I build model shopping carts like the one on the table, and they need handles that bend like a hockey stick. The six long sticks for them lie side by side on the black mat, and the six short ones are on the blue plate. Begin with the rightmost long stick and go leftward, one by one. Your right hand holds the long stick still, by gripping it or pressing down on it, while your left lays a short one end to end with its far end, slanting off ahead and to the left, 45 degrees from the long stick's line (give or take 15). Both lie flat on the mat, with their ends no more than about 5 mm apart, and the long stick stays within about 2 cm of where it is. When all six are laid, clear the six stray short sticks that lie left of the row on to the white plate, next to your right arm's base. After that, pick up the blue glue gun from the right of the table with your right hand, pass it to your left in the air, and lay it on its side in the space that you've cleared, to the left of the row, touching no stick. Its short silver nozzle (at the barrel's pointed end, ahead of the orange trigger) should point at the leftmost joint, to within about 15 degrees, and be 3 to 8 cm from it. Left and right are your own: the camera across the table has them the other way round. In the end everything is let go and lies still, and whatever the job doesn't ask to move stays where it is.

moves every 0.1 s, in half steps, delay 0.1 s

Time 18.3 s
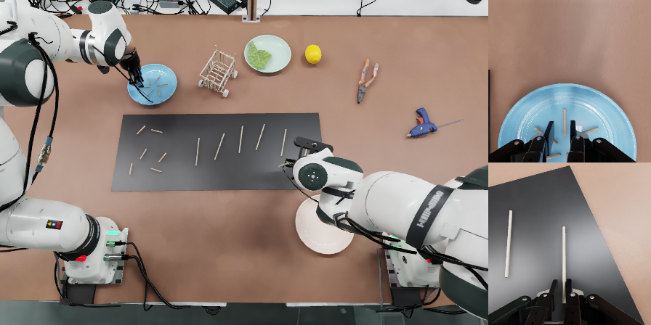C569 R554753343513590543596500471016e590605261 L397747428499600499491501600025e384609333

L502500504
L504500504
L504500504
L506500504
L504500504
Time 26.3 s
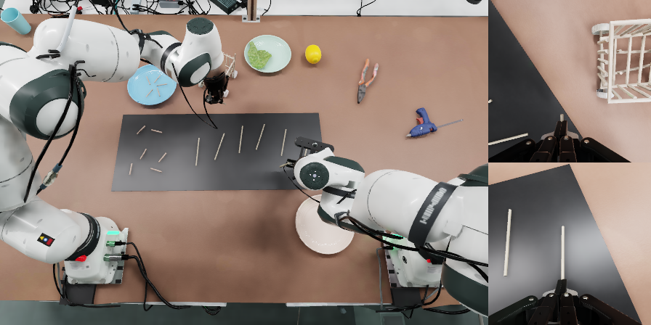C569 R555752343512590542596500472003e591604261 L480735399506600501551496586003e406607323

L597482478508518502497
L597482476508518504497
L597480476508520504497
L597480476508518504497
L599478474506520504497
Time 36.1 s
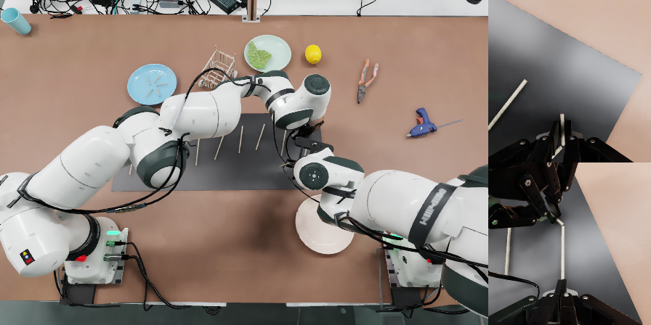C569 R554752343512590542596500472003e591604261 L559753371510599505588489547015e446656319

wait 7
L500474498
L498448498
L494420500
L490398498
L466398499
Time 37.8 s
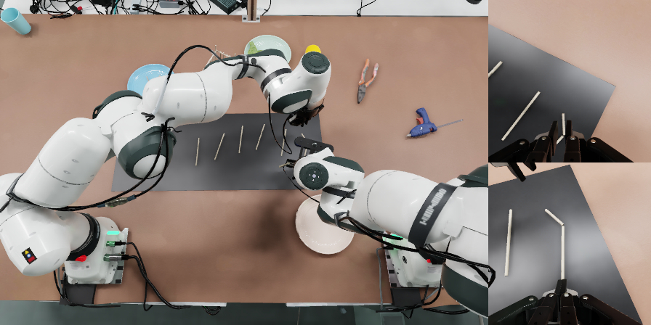C569 R554752343512590542596500472003e591604261 L551734378510599508589488543015e440640321

R500500500500500500520 L388490504492524504500
R500500500500500500520 L390490502494524504500
R500476500500500500519 L394488502494526502500
R500450502500500500505 L396486502494526500500
R486436513 L398484504494526500500
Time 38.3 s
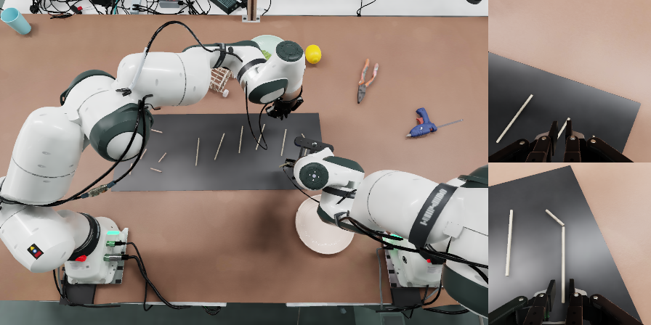C569 R554751343512590543596500472023e591604261 L535735384508600506594491533015e431629325

R475432515498496500500 L398484506494524500500
R457452524494492500500 L400484506494524500500
R447470532490488500500 L402484508494524500500
R442486542490486498505 L404484510496524500500
R438494550488486498505 L406484512496524500500
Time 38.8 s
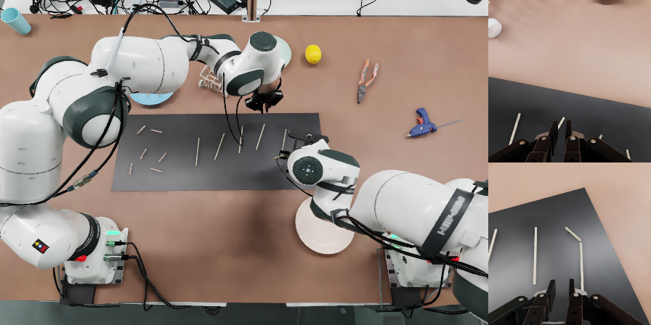C569 R547743348511588546597502474023e593603259 L517735390506600505597493522015e421621327

R442508550490490498505 L408484512496524500500
R446520550492492498500 L410484514494524500500
R463528535494496498500 L410484514494524498500
R479534525 L413482515496524498500
R491532516 L413484517496524498505
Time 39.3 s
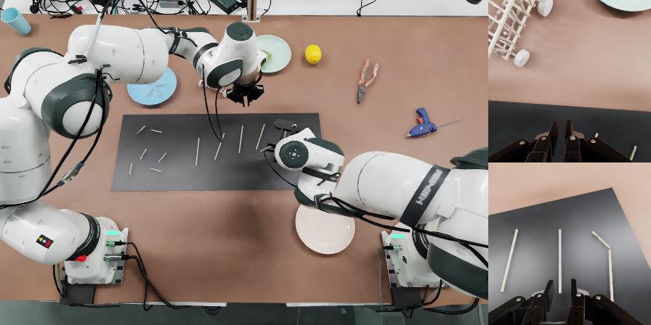C569 R538746355508590543598501479027e588605268 L501735398505600504599495509015e413616329

R495524514 L413484517496524498505
R493512514 L415482517496524498505
R491502516 L417482517496524498500
R489494516 L417482517496524498500
R489492516 L419484517496524498500
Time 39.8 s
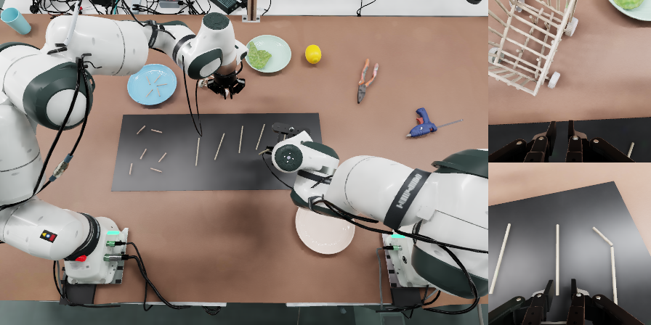C569 R538750355511590543598498479027e584609268 L484735406504600503600497497020e406613330

R491492514 L419484517496524498500
R494494508 L419484517496524498500
L419484519496524498500
R500498494 L419482519496524498500
R500500492 L419482519496524498500
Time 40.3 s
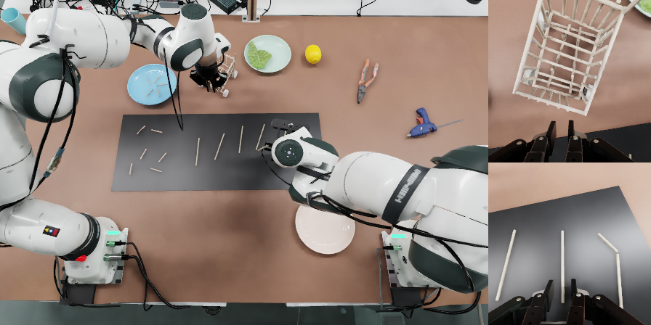C569 R537749358509590543598500479027e584609269 L468735413502600502599498485020e399611332

R500498494 L419482517496524498500
R502498496 L421482517496524498500
R502498496 L421482517496524498500
R502498496 L421482517496524498500
R502498496 L419484517496524498500
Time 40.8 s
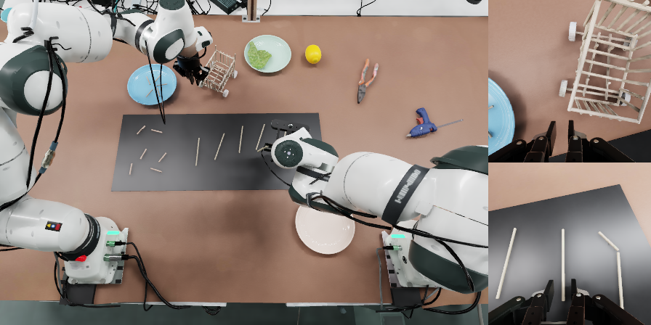C569 R536750357509590543598500480027e584609269 L452735422502600503596499473020e393611333

R502498496 L419484517494524500500
R502498496 L419484517494524500500
R502498496 L419482519494524500500
R502498496 L419482523496524500500
R502498496 L419482527496524500500
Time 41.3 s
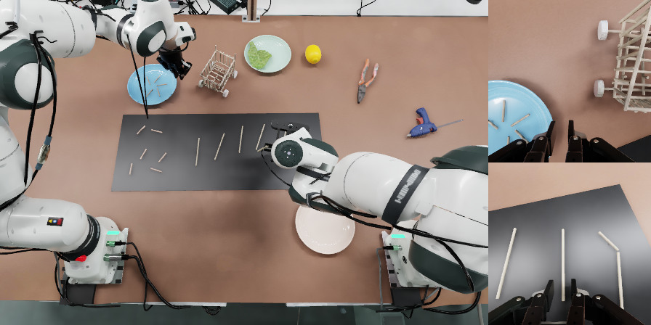C569 R536750357509590543598500480027e584609269 L436735428502600502592499461020e387611335

R502498496 L419482529496524502500
R502498496 L421484531496526502500
R502498498 L421490535496526502500
R504498498 L423504537496524502505
R504498498 L429516537496520502505
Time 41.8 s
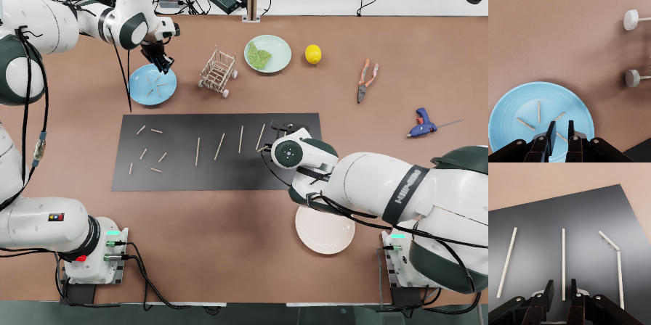C569 R536750357509590543598500480027e584609269 L421734434501600502587500450020e381611335

R504498498 L449520530496516502505
R504498500 L469532523496512500500
L483538519496510500500
L491538516498508500500
L493536518498508500500
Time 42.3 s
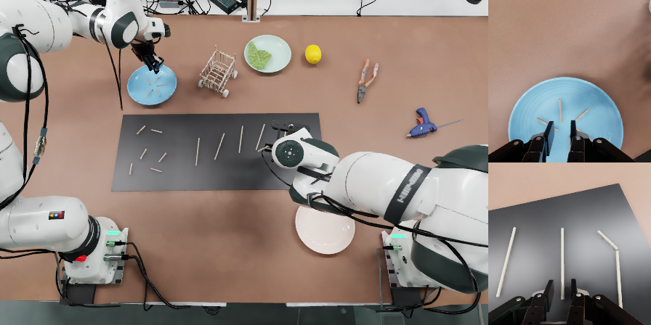C569 R537749357509590542598500479027e584608269 L411739437500600500584500446025e378614338

L495524518500506498500
L499520518500506498500
L501518516500506498500
L501518516500508500500
L501518514502508500500
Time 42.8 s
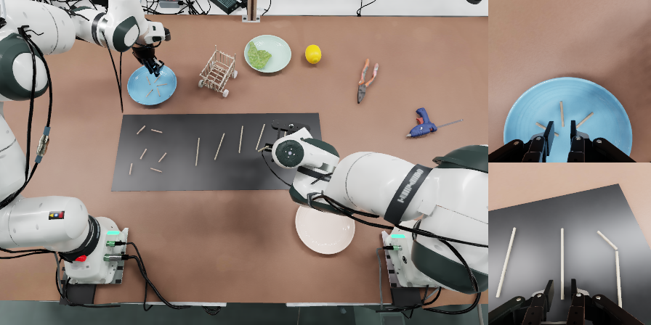C569 R537749357509590542598500480027e584608269 L410743438500600500584500446025e378616340

L503518516502508500500
L503518514502506498500
L502512512500506498500
L502508512500506500500
L502504512500506500500
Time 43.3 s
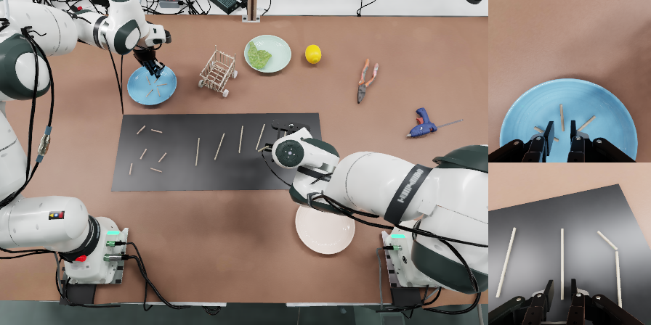C569 R537749357509590542598500480027e584608269 L410746438500600500584500446025e378618341

L503502514500506500500
L503500514500506500500
L503502514500506500500
L502502510
L502502506
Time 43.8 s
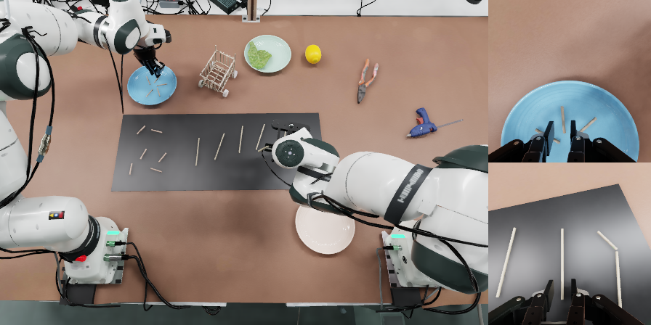C569 R537749357509590542598500480027e584608269 L410746439500600500583500445025e378618342

hold
hold
L498498496
L498498496
L498498496
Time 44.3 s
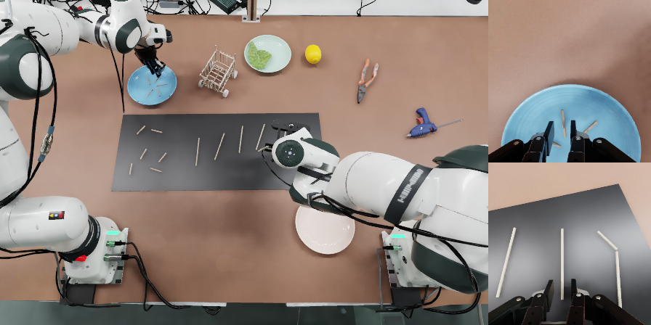C569 R537749357509590542598500480027e584608269 L411747440500600500582500443025e378619342

L498498496
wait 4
R500504502 L498506498500496500500
R498506502 L498514498500492500500
R498512502502498500500 L500520498500490500500
R498516502 L502526498500488500500
R498516504 L506526500502488500500
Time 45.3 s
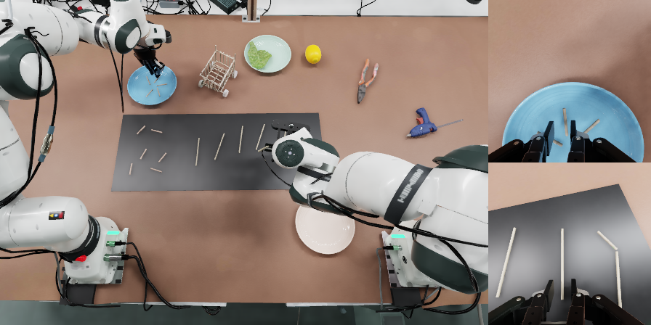C569 R537749357509590542598500480027e584608269 L410748439500600499583500444025e378620343

R498520504 L508526502502488498500
R498522504 L508524504504490498500
R498522506502500502488 L508522506504492498500
R496524508502500502488 L508520508504492498500
R496522510504500502489 L508518508504492498490
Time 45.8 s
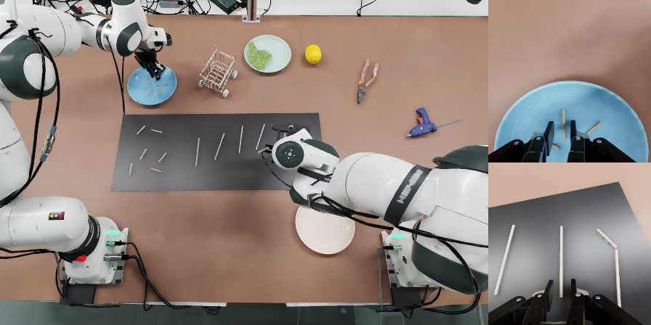C569 R537750356509590542598499480021e584608269 L410751439499600498584500446025e378621343

R496522512 L508516508504494498490
R496520512 L508514508504494498490
R496520510 L508514508504494498500
R496520510 L508512510504494498500
R494518510 L508510510504494498500
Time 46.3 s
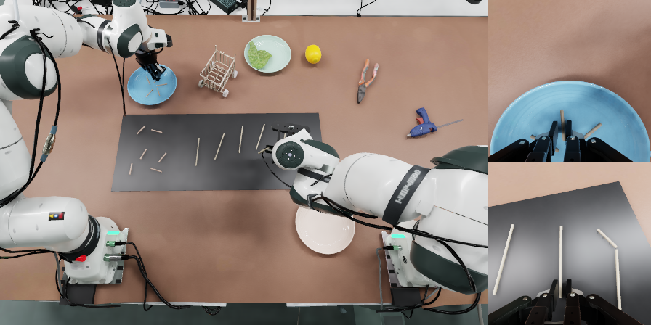C569 R537751356509590542598499480015e584609269 L410752438499600498584499446015e378621344

R496518510 L508510510504494498500
R498514508 L506508510504494498500
R496506506 L506508508504494500500
R494502504 L504506506
R496502502 L502502504
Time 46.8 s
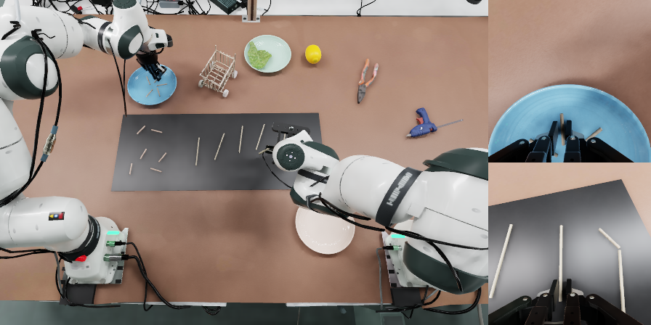C569 R537753357508590543598500481015e582611269 L410753439500600500585500448015e378622344

R496502502
R496502502
R496502502
R496502502
hold
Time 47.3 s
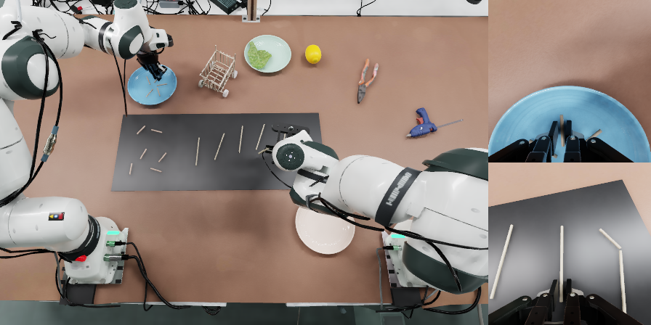C569 R537753357508590544598501481016e582611269 L411753439500600500586500449015e379622344

hold
hold
hold
hold
R502502498498500500485 L500502500500500500485
R502502498498500500485 L500502500500500500485
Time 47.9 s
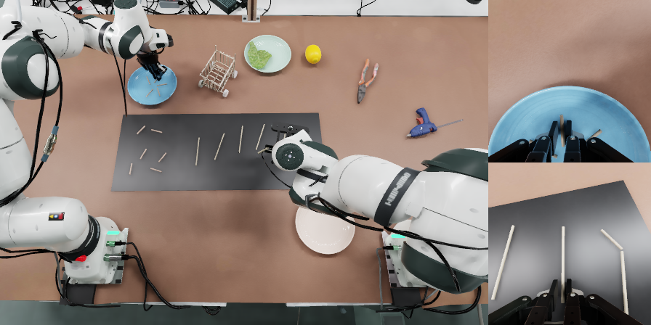C569 R536753358508590544598501481015e582611269 L411753439500600500586500449015e379622344

R502502498498500500486 L500502500500500500486
R502496494
R502496494
R502496494
R502496494
R502496494
R502496494
R502496494
R502496494 L498476498
R502496494 L498448498
R502494494 L502422496
R502494494 L504396492
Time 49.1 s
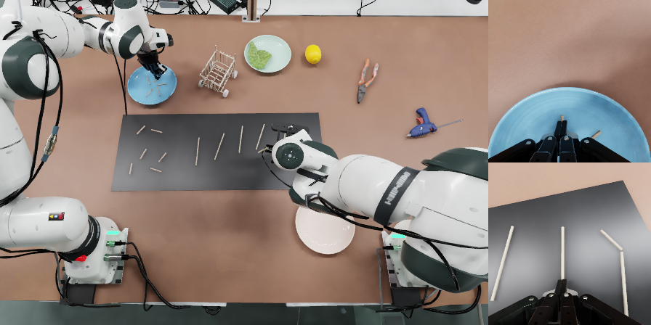C569 R536753358508590544598501480003e582611269 L411752440500600501586501449003e379622344

R502494494 L521382477498498500497
R502494494 L539380462496496498497
R502494494 L560400446496488496497
R502494494 L573424433496482496497
R502494494 L583450423494478498497
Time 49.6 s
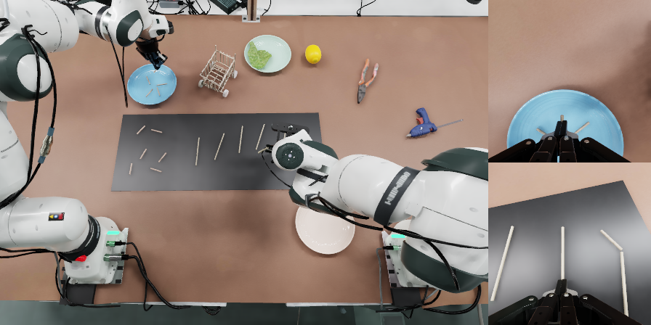C569 R536753358508590544598501480003e582611269 L415738441499600503587502451003e380616340

R504494494 L585466417494478498497
R504494496 L585472417494478498497
R504494500 L583470419496478498497
R506496502 L579468423496476498497
R506498502 L577468425498476496497
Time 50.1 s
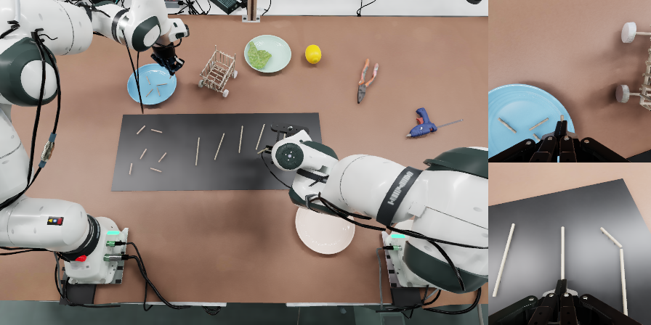C569 R536752357508590543598501481003e582610269 L432737432499600501593502464003e387613337

R504498504 L577468425498476496497
R502498504 L577468427500476496497
R500498504 L577468427500476498497
L577468429500476498497
L577470429498476498497
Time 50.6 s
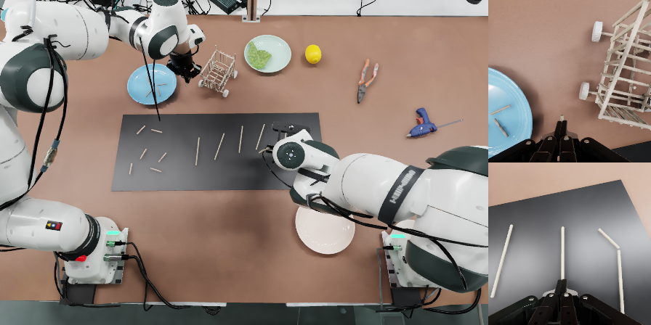C569 R537752357508590543598500480003e583610270 L448737423499600501598501478003e393612334

L575470431500476496497
L573470431498476496497
L571470431500476496497
L571470433500476498497
L571470433500476498497
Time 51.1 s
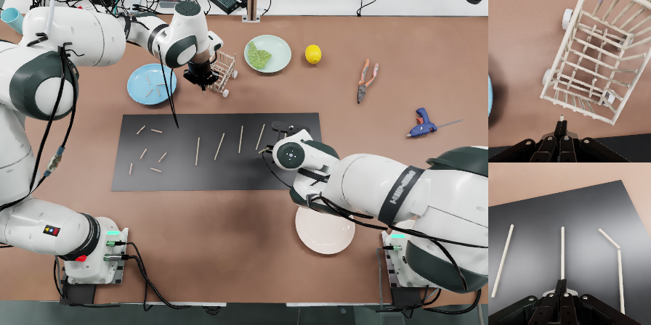C569 R537752357508590543598500481003e583610269 L464736414499600500600501493003e399612332

L571472435498476498497
L572470437498476498497
L574470441498474498497
L576470443500474498497
L580472447498476498497
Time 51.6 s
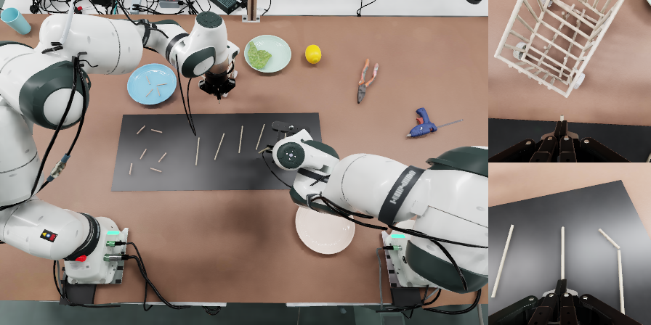C569 R537752357508590543598501481003e583610269 L478736404499600501600501508003e406612329

L582474447498476498497
L584476453496476498497
L586480455496476498497
L588484458494476498497
L591486462494476498497
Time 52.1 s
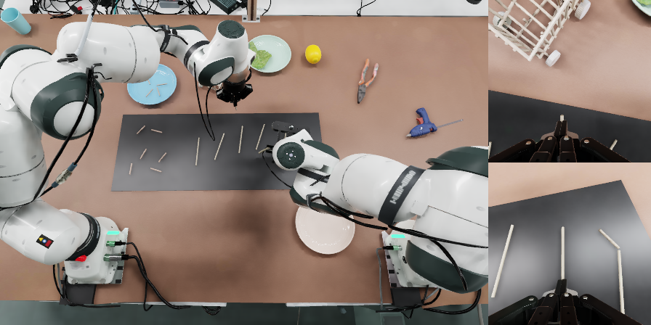C569 R537752357508590543598500481003e583610269 L494734396499600503597500523003e412613326

L593488466494476498497
L595486472494476498497
L595486476494476498497
L597484478494476498497
L599486482494476498497
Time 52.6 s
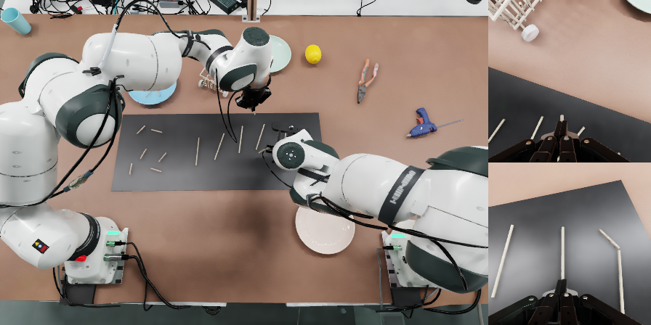C569 R537752357508590543598500481003e583610269 L510735391500600503593499537003e421619326

L601486484494476498497
L602492486492476498497
L604500488492476498497
L596516488492480498497
L590530490494484498497
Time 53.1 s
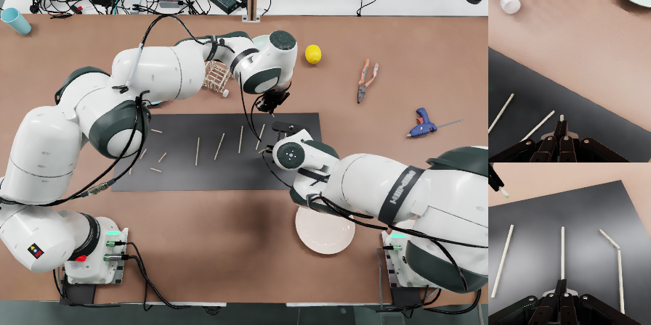C569 R537752357508590543598500481003e583610269 L527736389499600503586500550003e431630325

L566524491494490498497
L548528492494494496497
L532526495494498496497
L522522495494498496497
L516508495494500496497
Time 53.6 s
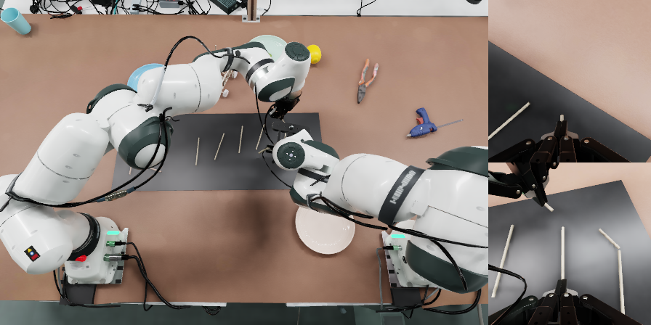C569 R537752357508590543598501481003e583610269 L536746389499600502584500555003e438644326

L516504493494500496497
L516500493496500496497
L516498491
L516492491
L516492493
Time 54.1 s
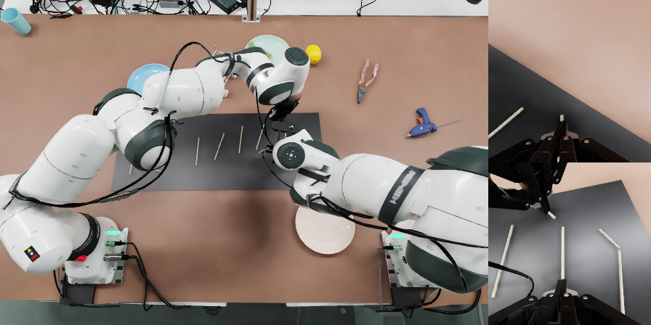C569 R537752357508590543598501481003e583610269 L536751389498600502583501555003e439648326

L516492493496500496497
L516492495496500496497
L516492493496500494497
L516492493496500494497
L516488493496500494497
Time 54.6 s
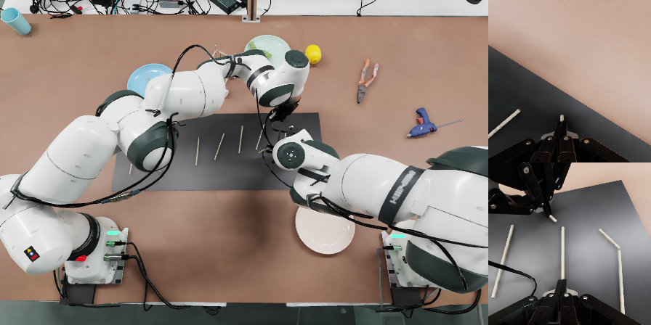C569 R537752357508590543598501481003e583610269 L536754389498600502583501555003e440650326

L514486493496500496497
L514486493496500496497
L514486493496500496497
L514486491496500496497
L512486492
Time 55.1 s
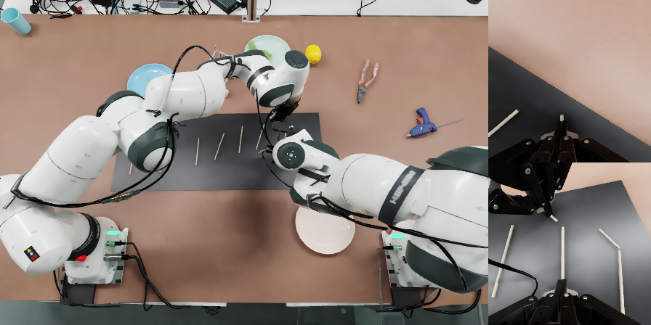C569 R537752357508590543598501481003e583610269 L536754389498600502583501555003e440651326

L512486492
L508488494
L502490498
L498494498
L494496498
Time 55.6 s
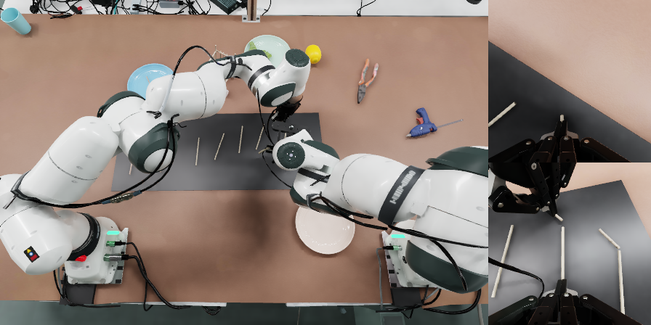C569 R537752357508590543598501481003e583610269 L538752388500600500583500556003e440651326

L494498498
L496498498
L496498498
hold
hold
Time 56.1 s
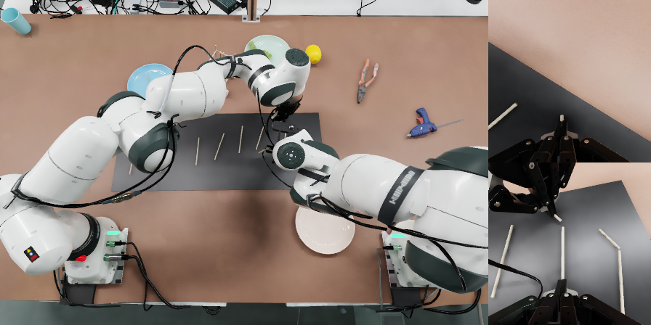C569 R537752357508590543598501481003e583610269 L538753388500600500583500555003e440651326

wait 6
L498500498
L498502498
L498504496
L500506494
L500506492
L500508490
L500508488
L502506488
L504504488
L506502488
L506502488
L504500490
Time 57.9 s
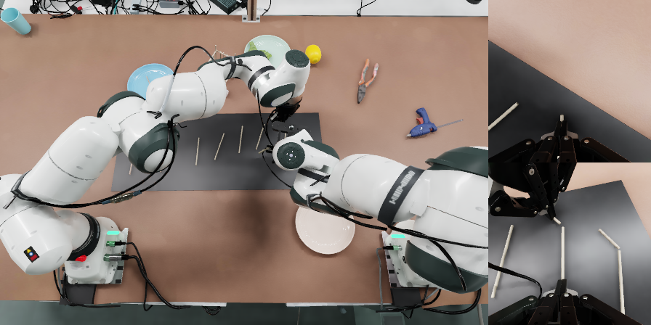C569 R537752357508590543598501481003e583610269 L537753387499600499584501555003e440651326

L504500490
L504500492
L504500492
L504500494
L504502496
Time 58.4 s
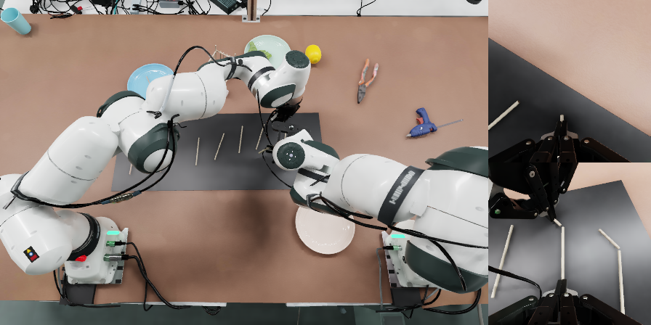C569 R537752357508590543598501481003e583610269 L538753386499600499584501555003e440650326

L504502498
hold
hold
hold
L502500500500498500514
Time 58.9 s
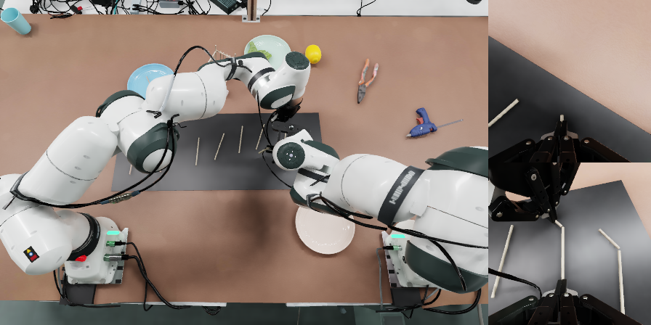C569 R537752357508590543598501481003e583610269 L538753386500600500584500555003e440649325

L500500500500500500512
L500500500500500500512
hold
hold
hold
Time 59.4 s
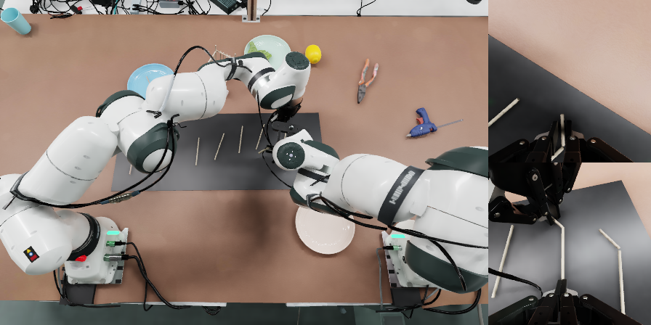C569 R537752357508590543598501481003e583610269 L538753386500600500583500555015e440649325

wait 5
L500472502
L500446502
L496418502
L488402498
L464404497498504502500
L444414498496506502500
L416440499496514504500
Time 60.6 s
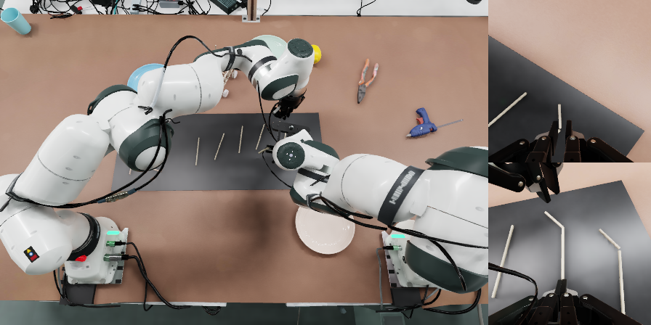C569 R537752357508590543598501481003e583610269 L539739387501600502583498555015e438642324

L398462500494520504500
L390482502496526502500
L388494502496528500500
R500500500500500498520 L388500502496530500500
R500500500500500498520 L390498500498530500500
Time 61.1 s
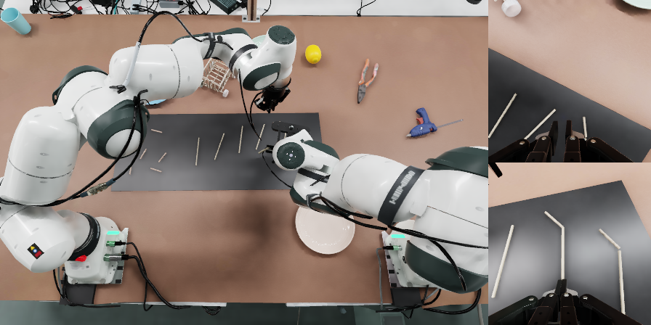C569 R537752357508590543598501481003e583610269 L523733390500600501589500547015e429627325

R500476500500500498519 L394496504498530500500
R500450500500502498505 L396494506498530498500
R482436503 L398492510498530498500
R462428500498506500500 L398492512500530498500
R440446496496510500500 L401492516500530498500
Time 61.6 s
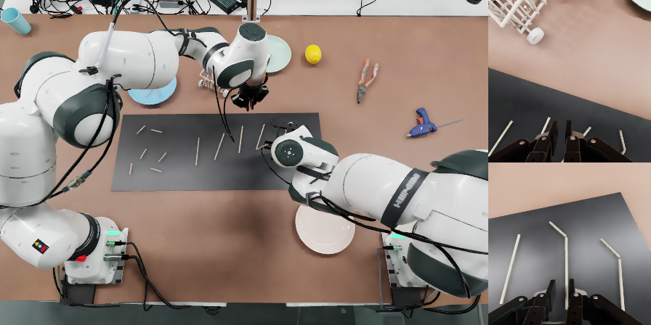C569 R535747360509589546598500480023e583609268 L504734392499600500595501532015e418616325

R426464499494512502500 L403492518500530498500
R420482503492514502505 L405492520500530498500
R414498509492516502505 L407490522500530498500
R421520515494514500505 L409490524500530498504
R425538519496512500500 L409490526500530496500
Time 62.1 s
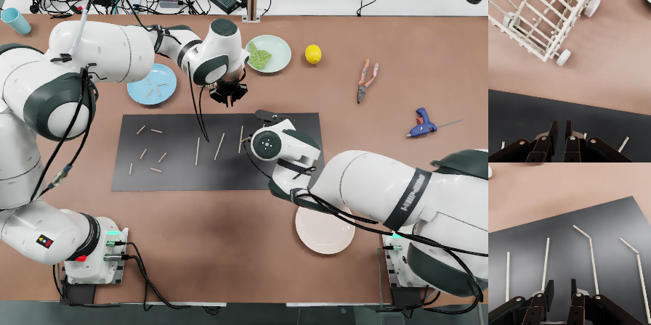C569 R522740361510589544597501475027e583610268 L485734396498600500599501517015e409610325

R447550514498508498500 L411490528500530496505
R468556507498506498500 L411490530500530496500
R484546503498506500500 L413490529500530496500
R492534498496504500500 L413490529500530496500
R492516498494504502500 L415488529500528496500
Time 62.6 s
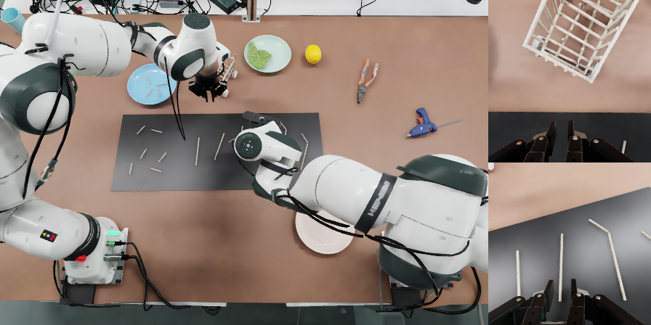C569 R515747363514588545596499472027e575619270 L467734402498600500600502501020e401606324

R490504496494504504500 L415488529500528496500
R490498496494504506500 L415488529500528496500
R490498494494504506500 L415488531500530496500
R490498494494504504500 L417488531500530496500
R492498494494504504500 L417488531500530496500
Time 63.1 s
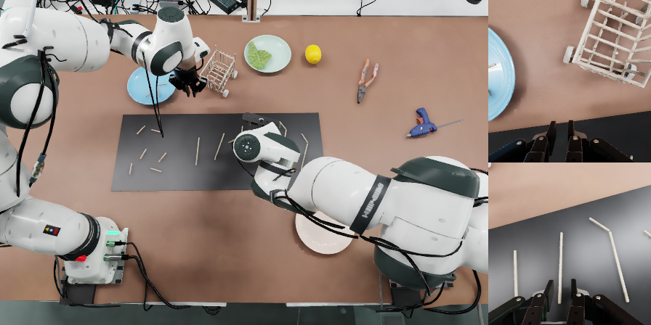C569 R515749364514588545596499472027e574620270 L450734407498600500599502485020e395603324

R492498494494502504500 L417488533502528496500
R496500496 L417488533502528496500
L417488533502530496500
L415488533502530496500
L415488535502530496500
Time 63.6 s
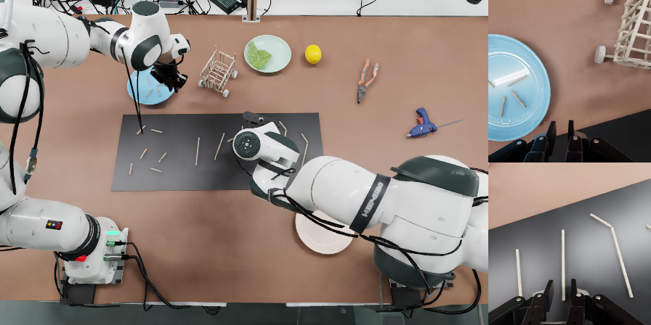C569 R513749363513590543595501470027e574621270 L433734412498600500595501470020e388602324

R502498496 L415490535502528496500
R502498496 L415492535500528496500
R502498496 L415494537500528496500
R502498496 L417506537502526496505
R502496498 L425514535502524496505
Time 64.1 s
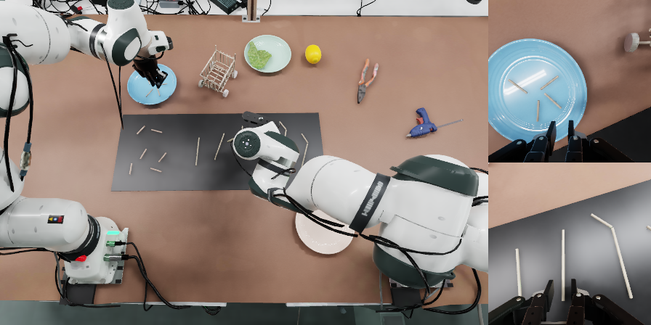C569 R513749363513590542596500470027e574621270 L415734417499600500590501455020e383601325

R502496498 L447516530502518498505
R502496498 L465530525502514498500
R502496498 L481538525502510498500
R502496498 L489546526500508498500
R502496498 L489546526500508498500
